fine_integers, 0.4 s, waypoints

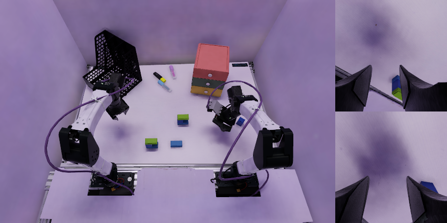R 258 -267 74, 14 30 -94, 90 -44 0, 59. L 285 268 149, 23 22 -95, 67 -74 -1, 44. Camera -185 8 952, 52 2 -86, 0 -100 -2
25777,-26650,7410,-24922,-15458,-4189,5896,28512,26843,14862,-27861,-10626,-4497,4352

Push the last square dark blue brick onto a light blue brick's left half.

29861,-38619,7487,-26439,-13083,-4447,5922,28496,26822,14861,-27870,-10617,-4471,4356
